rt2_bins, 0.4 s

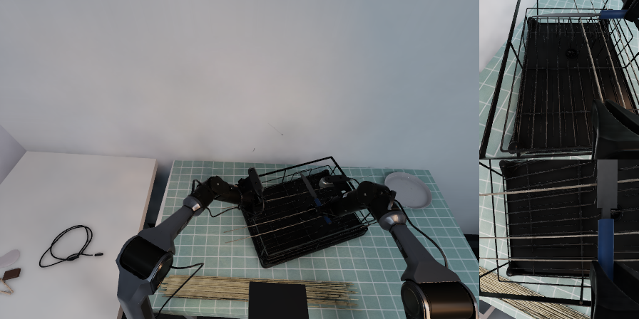R 354 -207 176, 23 30 -93, 30 -93 -23, 15. L 377 -1 183, 23 -72 -66, -95 -32 2, 3. Camera -50 53 925, 63 4 -77, 6 -100 0

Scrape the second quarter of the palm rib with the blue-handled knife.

0 113 114 155 128 128 123 255 122 136 99 119 124 127 255
